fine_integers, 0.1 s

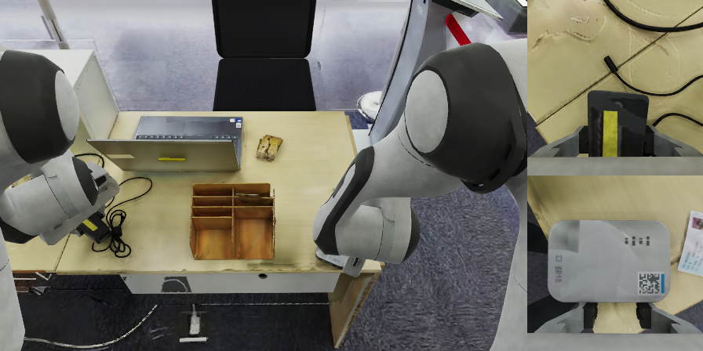R 430 -233 26, 1 2 -100, 89 -46 0, 42. L 494 428 42, -1 -1 -100, 81 -58 -1, 50. Camera -1 5 807, 65 -1 -76, -1 -100 1
43035,-23286,2560,-26774,-16304,-311,4241,49416,42762,4192,27953,14315,-259,4997

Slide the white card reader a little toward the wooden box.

43843,-20988,2140,-26833,-16210,-77,4286,48758,37784,5302,26249,17452,-40,3933
